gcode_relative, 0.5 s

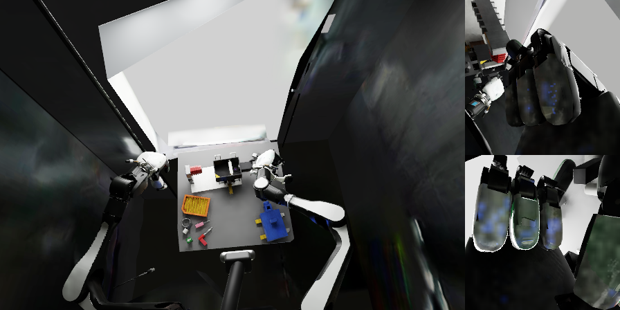R 536 -182 27, 1 2 -100, -100 3 -1, 28, tips 47 94 69, 52 44 76, 23 78 2, 36 76 -13, 48 75 -28. L 460 279 194, -12 -59 -80, 99 -5 -11, 50, tips 29 -113 67, 35 -42 73, 9 -85 -1, 27 -83 -16, 40 -82 -29. Camera 74 8 1189, 43 0 -90, -4 -100 -2

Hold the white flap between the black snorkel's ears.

T1 G91 G1 X0.2 Y-0.1 Z-1.2 A-0.1 B0.1 C-0.2 S0.0
T1 M100 (thumb) 0.1 -8.2 -2.5
T1 M100 (index) -0.2 7.8 -3.1
T2 G91 G1 X0.0 Y0.0 Z0.0 A0.0 B0.0 C0.0 S55.0
